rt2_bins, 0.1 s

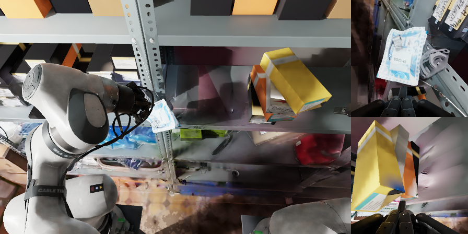R 365 -474 213, 55 54 -64, 1 -77 -64, 0. L 310 144 262, 46 -44 -77, 88 35 33, 0. Camera -93 11 806, 55 7 -83, 9 -100 -3

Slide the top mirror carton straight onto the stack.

0 131 126 127 133 127 127 255 127 116 127 130 123 120 254
